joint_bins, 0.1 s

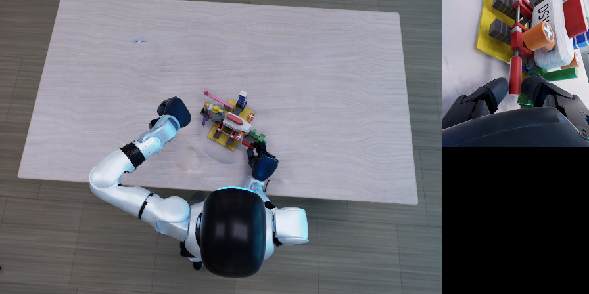R joints -2 -8 36 11 -42 22 -75, 255 -82 51, 77 35 -54, 63 -28 72, 14, tips -15 80 126, -14 101 124, -51 51 54. L joints -75 86 -70 -23 38 5 -34, 297 213 188, 9 65 -75, 62 -63 -47, 85, tips 11 33 126, 10 132 134, 43 43 56. Camera 31 27 996, 23 1 -97, 3 -100 0

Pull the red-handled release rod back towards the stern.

130 126 127 126 128 127 128 0 128 128 128 128 128 128 128 128 128 128 128 128 128 128 128 128 244 128 128 128 128 128 128 128 128 128
